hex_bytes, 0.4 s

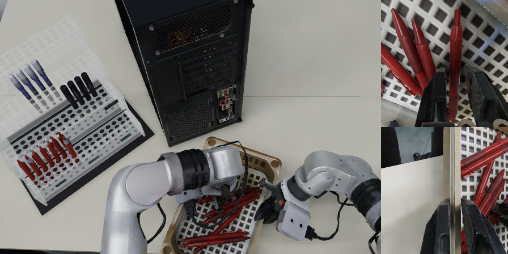R 89 793 189, -57 76 -30, -81 -48 33, 9. L 8 809 244, 0 100 0, -21 0 98, 18. Camera 868, -6 89 45, 100 7 0

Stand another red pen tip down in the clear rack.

800800800800800800FFF7FA7FE80A8058017F8FFF
